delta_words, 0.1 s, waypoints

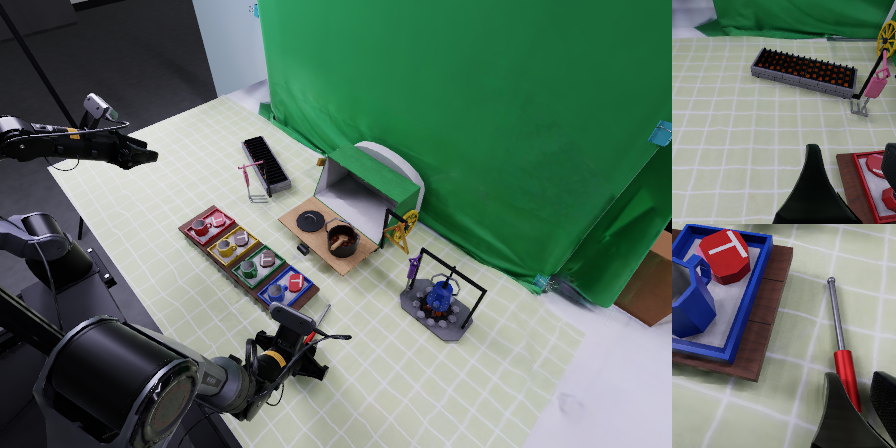R -54 682 289, 35 70 62, 88 -1 -48, 24. L -415 483 637, 59 56 58, 70 0 -71, 44. Camera 698, 0 75 66, 100 0 0

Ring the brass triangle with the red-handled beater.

R down 4 away 6 tipaway 1 ccw 1 open 1 L down 3 away 1 cw 1 tipleft 1 open 1
